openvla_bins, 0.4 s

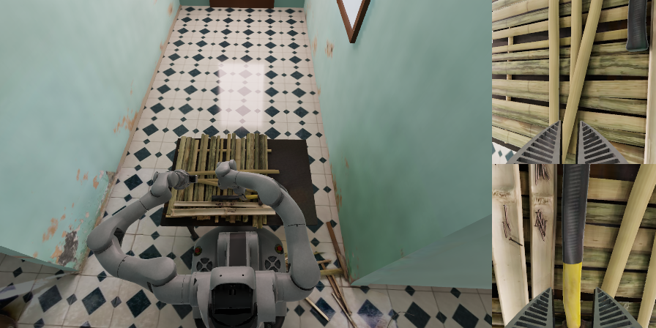R -7 177 1479, 25 47 85, -4 -87 49, 46. L -320 89 1440, 8 7 99, 2 100 -7, 18. Camera 1408, 0 -55 -83

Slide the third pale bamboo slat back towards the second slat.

128 132 135 128 128 128 99 128 128 128 128 128 128 41
